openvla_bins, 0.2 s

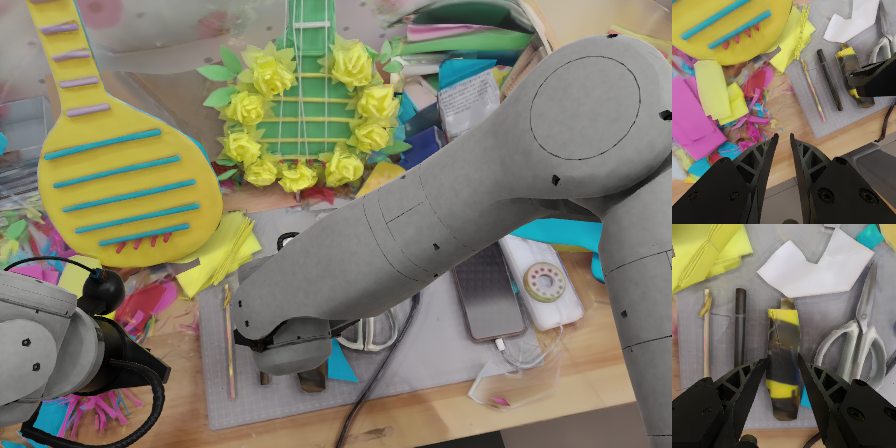R -47 142 816, 0 24 97, 98 -18 5, 42. L -233 154 690, 4 27 96, 97 23 -10, 20. Camera 824, 0 -40 -92

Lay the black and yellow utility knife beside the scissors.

128 128 128 128 128 128 0 128 128 128 128 128 128 61
